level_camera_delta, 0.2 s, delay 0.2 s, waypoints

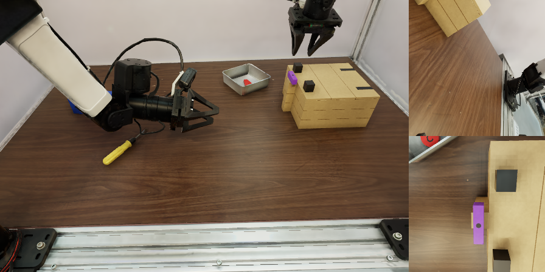R 231 265 609, -6 99 15, 100 6 1, 33. L 1 359 478, 98 21 3, 19 -82 -54, 63. Camera 454, -2 66 75, 100 3 0

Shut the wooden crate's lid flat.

R496560517484498493499 L500500500500500500499
